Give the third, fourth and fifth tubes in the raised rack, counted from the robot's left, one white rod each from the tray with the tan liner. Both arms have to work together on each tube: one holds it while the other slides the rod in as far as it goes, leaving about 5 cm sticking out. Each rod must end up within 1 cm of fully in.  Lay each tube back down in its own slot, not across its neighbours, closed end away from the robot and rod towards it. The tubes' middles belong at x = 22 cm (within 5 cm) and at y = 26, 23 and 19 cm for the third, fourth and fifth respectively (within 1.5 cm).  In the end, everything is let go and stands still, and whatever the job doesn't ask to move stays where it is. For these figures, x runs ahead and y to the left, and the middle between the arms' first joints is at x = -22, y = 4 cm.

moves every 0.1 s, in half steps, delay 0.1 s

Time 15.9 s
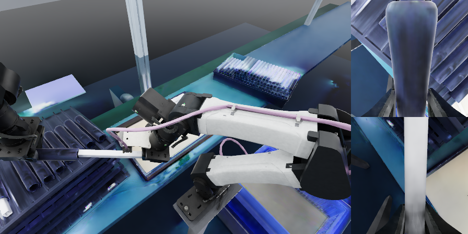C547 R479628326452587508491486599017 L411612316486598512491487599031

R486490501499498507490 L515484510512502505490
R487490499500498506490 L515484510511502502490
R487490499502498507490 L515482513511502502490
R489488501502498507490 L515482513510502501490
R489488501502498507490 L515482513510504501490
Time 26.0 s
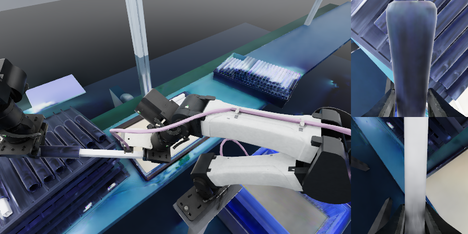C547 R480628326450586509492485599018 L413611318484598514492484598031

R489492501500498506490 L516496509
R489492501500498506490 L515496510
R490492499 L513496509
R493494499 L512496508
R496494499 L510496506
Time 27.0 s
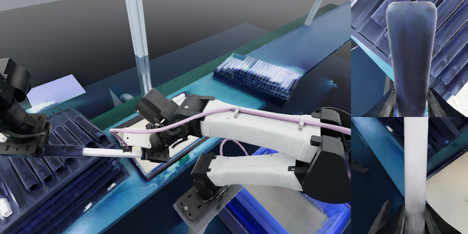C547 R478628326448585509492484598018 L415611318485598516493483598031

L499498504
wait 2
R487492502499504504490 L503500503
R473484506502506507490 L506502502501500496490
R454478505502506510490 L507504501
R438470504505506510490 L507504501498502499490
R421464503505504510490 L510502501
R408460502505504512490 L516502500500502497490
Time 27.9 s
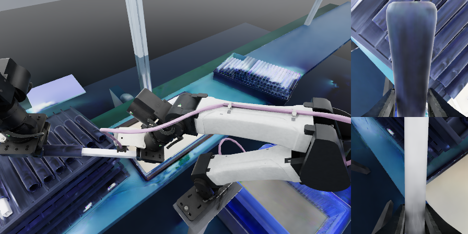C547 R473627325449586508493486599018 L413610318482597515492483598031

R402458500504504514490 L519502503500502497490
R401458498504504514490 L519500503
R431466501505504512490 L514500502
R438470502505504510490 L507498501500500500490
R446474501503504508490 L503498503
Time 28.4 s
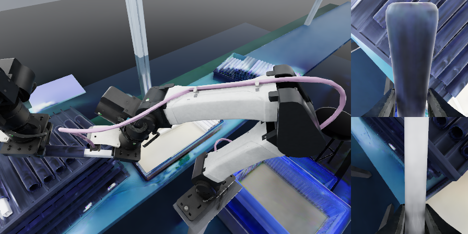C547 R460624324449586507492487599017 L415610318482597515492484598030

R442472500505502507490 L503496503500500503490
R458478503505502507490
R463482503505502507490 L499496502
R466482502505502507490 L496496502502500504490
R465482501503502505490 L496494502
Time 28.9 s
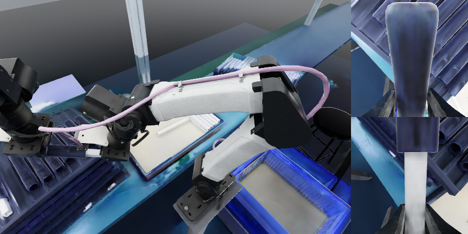C547 R453622323450586507492487599017 L416610318482597515492484598030

R467484501503502505490 L496494502500502506490
R472486502505502504490 L497496500
R475488502505502504490 L496496502
R473488500 L494494500500500506490
R476490500 L494494500500500506490
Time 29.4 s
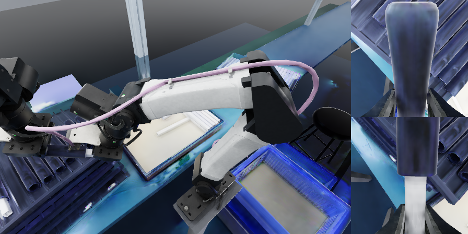C547 R449621322449586507491487599017 L416610318481597515492483598030

R480490501 L496494502
R486492504 L496496502
R489492504 L497496503
R490494502 L496496502
R490494502 L496496502
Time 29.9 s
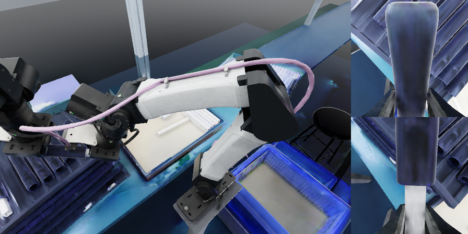C547 R448620322449586507492487599018 L416610318480597515493483598030

R492494503 L496498502
R493496502 L497498500
R496496502
hold
hold
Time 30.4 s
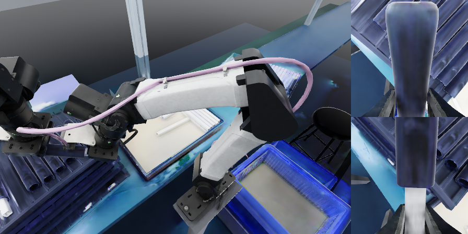C547 R447620322448585509492485599017 L416609318479597515493483598030

hold
R500500500500500500524 L500500500
R503500500500500500524 L502498501
R513504501500500500520
R524508503
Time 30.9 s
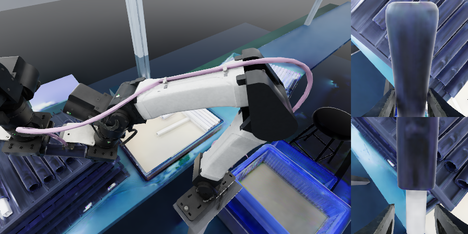C547 R446619322448585509492485599040 L416609319479596516493482598030

R553512506 L480500496495512496490
R580520511498504496500 L460500491492524493490
R585524524497516495500 L447510488486538488490
R579526534494528492500 L444526486482548484490
R561528540492540488500 L450544481473556479490
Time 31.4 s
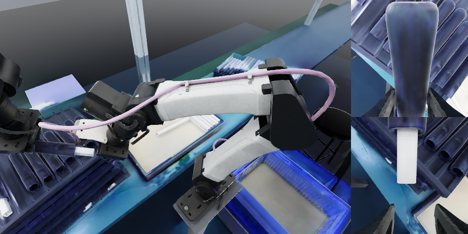C547 R455618325444582512499485599040 L407606318482597518503482598030

R553530543491550486500 L456556480470560477490
R547528546489556488500 L456558478470560474490
R545526549489560488500 L456552475471560472490
R543524554488562490500 L456550475471560472490
R542522552488562490500 L456548475472558471490
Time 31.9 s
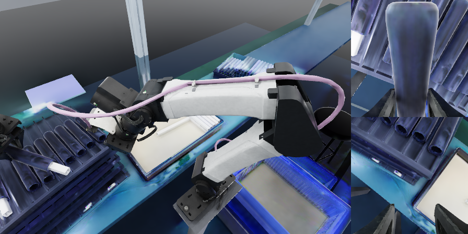C547 R459620333451584523528490596040 L394613316495600508530494595030

R539514555489562491500 L454550476474558475490
R536510553491562492500 L452552476476556476490
R538512554491564492500 L450552478479554482490
R540514551491564492500 L447552478483552486490
R542516552491564492500 L449558485485544487490
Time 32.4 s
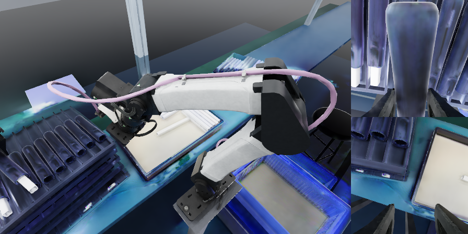C547 R462621343462587533560496580040 L381619316502600499557500582030

R542518552491564492500 L451562492486534488490
R543522554492564493500 L452570509488522490490
R545524552492564493500 L456576517489512488490
R545528552492562493500 L463576521491506489490
R542530552492562493500 L470576516489502488490
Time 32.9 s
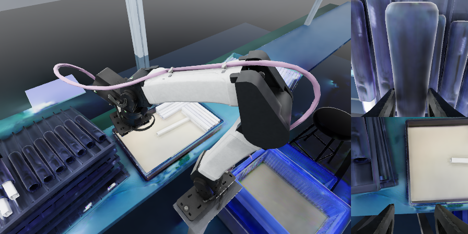C547 R465623353476589539584499554040 L370628321501600498566501575030

R542536552494562495500 L486574501486502485490
R543540551494562495500 L497572492486502483490
R543546554494562498500 L506574481485502481490
R538550557496564499500 L507574480485502481490
R537558558499562502500 L509574481485500481490
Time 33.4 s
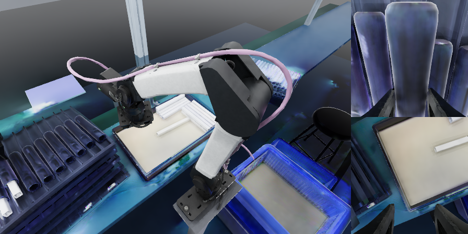C547 R470632363491591540598501520040 L367637323504600494567501575030

R535566557500560503500 L509576481485500481490
R536570556500560503500 L509564484488500484490
R539576555500560500500 L507548485491500486490
R542582552498560499500 L506536487492500488490
R542580552500558500500 L506532487494500489490
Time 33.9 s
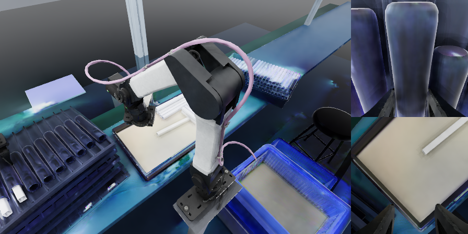C547 R473646373502592539599504485040 L367643323507599490567502575030

R539574553502558501500 L507530485494500489514
R536568556503558503500 L509530484492500488508
R536568556502558501500 L509530484492500488507
R539572553500560500500 L515528489493502486500
R542574550497560500500 L515502492498502490500
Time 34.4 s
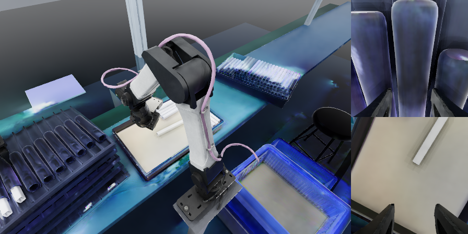C547 R476660385511593536588508452040 L366643322507599490566503575038

R543576545497558500500 L515476492501502493500
R545572539497556497500 L522460496502502494500
R543564530495550496500 L528450498505500497500
R541554520495542496500 L530444499507500498500
R540542509494534495500 L537450503509500502500
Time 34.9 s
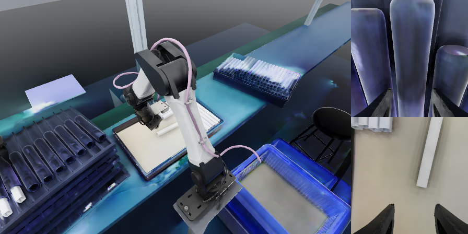C547 R478673396516594531568512428040 L366640322506599492566502575038

R541536501492528493500 L543468506509498502500
R538532496492522491500 L546486508509498502500
R538530490491518489500 L535492515510496504500
R539524483491514489500 L521494513510496504500
R540520479489510488500 L515492513510494504494
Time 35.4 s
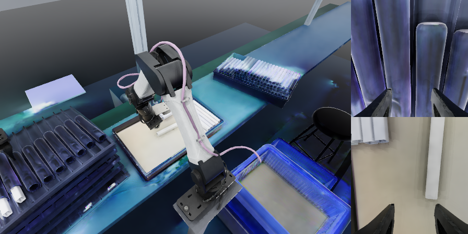C547 R478676399518594530559515420040 L373636323503600495567502574038

R540516479489508488500 L518490510509496502494
R538516477489506488500 L521490510509496502500
R538516477489504488500 L525490511509498502500
R538516475489504488500 L522490508507498501500
R535516478489504488500 L516492506506496500500
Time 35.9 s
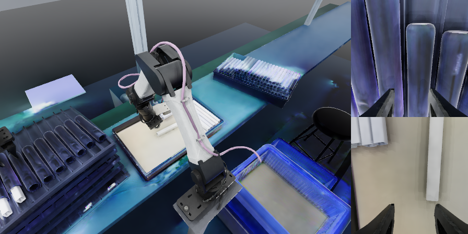C547 R479677400518594530557514419040 L375635325501600498566501575033

R530512478491502489500 L511494502
R521510481494500492500 L511496499
R512504489497500495500 L513494498
R505500497 L511492496
L510492498
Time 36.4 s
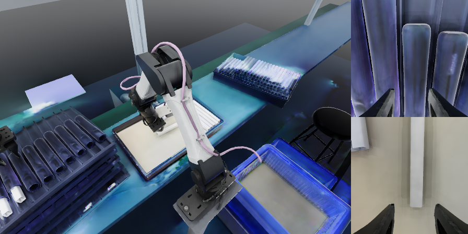C547 R483679396523594525557508418040 L375635325500600500565500576033

R497498503 L507496501
R497498503 L504500501
R497498503 L503504500
R497498503
R497498503
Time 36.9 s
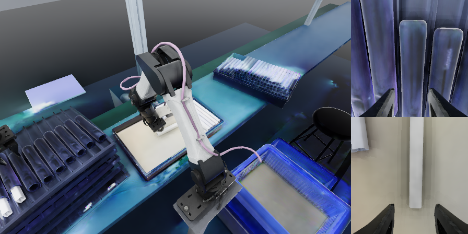C547 R483679396523594525557508418040 L376634325501600501565499576033

R497498503
R497498503
R496498502
R496516505498500499500 L509520492494502498500
R498534506495500496500 L519538487488502492500
R498546506494500495500 L519548487487502491500
R500548503494500495500 L511548494488502492500
R502540501495500496500 L505552494488500492500
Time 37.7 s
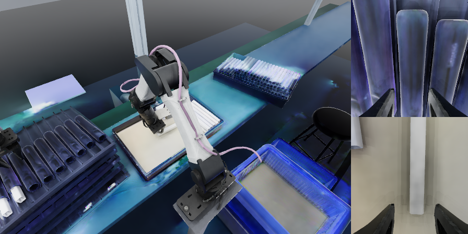C547 R483685397526594522557504418040 L378637324503600498565500576033

R499534504497502497500 L504558495487500491500
R498532506 L504560495487500491500
R496532507498502499500 L503556497488500492500
R498522506 L501548498490500494500
R498514506 L502544501491500495500
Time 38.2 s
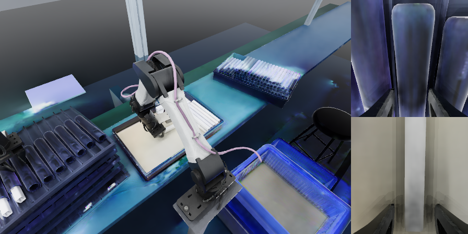C547 R483691397528594519557500418040 L379643323506600494565501576033

R499508504 L502542501491500495500
R500508503 L502540501493500496500
R500508503500502500460 L500536500493500496500
R500506503500502500460 L500536500493500496500
R501506498500502500483 L500536500493500496467
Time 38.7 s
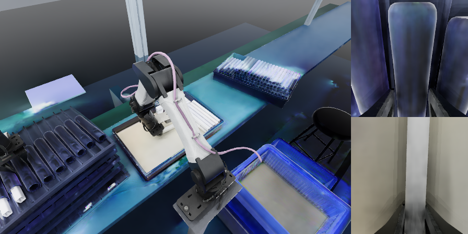C547 R483691397527594520557501418017 L379644323507600493565501576033

R501504498500502500484 L500538500493500496467
R501502498500502500484 L500536500493500496470
R501502498500502500484 L500536500493500496470
R498472496 L500536500494500498470
R494442492 L500536500494500498490
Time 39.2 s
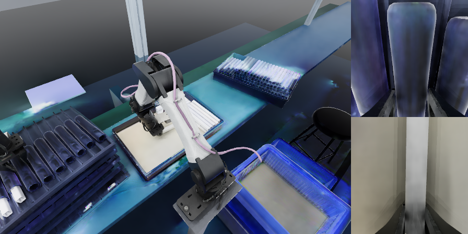C547 R483691397528594520556501417017 L379644323508599492565501576031

R492430491 L500536500494500498490
R491384489500496500490 L500508500496500499490
R491348489502492501490 L499482502497502500490
R496348465503474500490 L503456500500498500490
R503366439503458497490 L506430500503496500490
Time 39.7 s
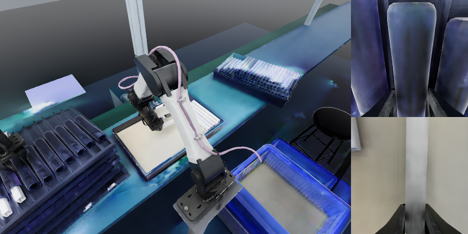C547 R482674397527594521556503417017 L379643324507599492565501576031

R513402415501446490490 L519424490501486496490
R513424415502440489490 L530424484501476493490
R506446450504456493490 L529440482501480493490
R501444459508454497490 L534440482504474493490
R501438459510450498490 L537438485505470494490
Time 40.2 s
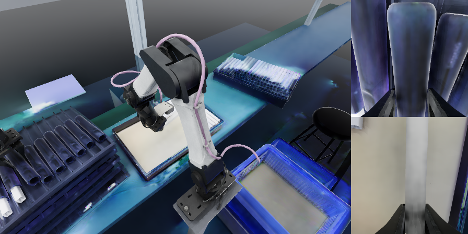C547 R486662382524593527577499436017 L381637324511599493557500582031

R500448463508458499490 L532444485505476494490
R496440462510456498490 L536448486504472493490
R497442458510452498490 L539454483504468490490
R502454462508460497490 L534460482502474491490
R502448454508456497490 L536454483504472493490
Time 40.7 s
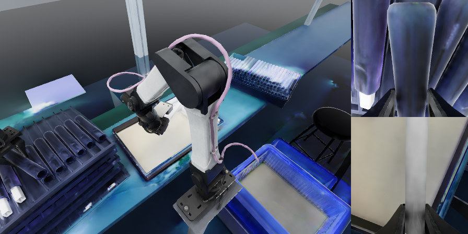C547 R487654371518592534590498457017 L386634322516599496542497591031

R505444451508452497490 L537452485507468492490
R506456457507460498490 L532456488505474494490
R505450454508456497490 L532454491508472494490
R506450447507452495490 L532456493508468494490
R507462453505460494490 L529460491507476495490
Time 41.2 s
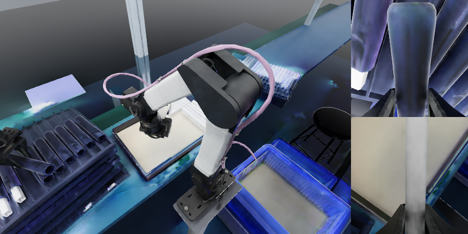C547 R488647362510591541598498480017 L391631320521598499526496597031

R511454448505456494490 L529458494508472494490
R513456442507452492490 L532456496508468494490
R514466451504460493490 L528462492508474494490
R515460447505458494490 L531460492508472494490
R516460442505454491490 L532458493508468494490
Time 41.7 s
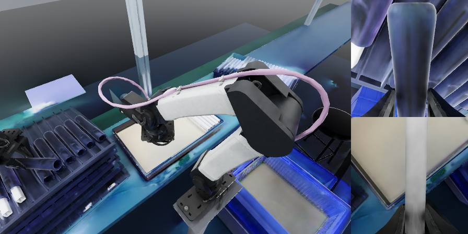C547 R489639353501589545600497504017 L395629319525597503510494599031

R515460437507444492490 L538458493509466492490
R513464442507442495490 L541456493509464492490
R514478454508442494490 L545460497510472495490
R509488460508440494490 L548466499508478497490
R502492464507440495490 L537470503507486498490
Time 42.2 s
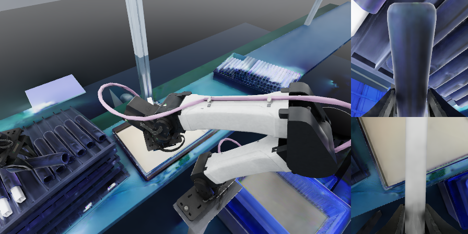C547 R491632343487587547593494536017 L402626318527596509492493599031

R495492466507438498490 L521474503507492498490
R486494467506436502490 L507476501506494500490
R485496466506434502490 L504476495506496500490
R481498467505432504490 L504476495506498500490
R479496469506432505490 L504476495506498500490
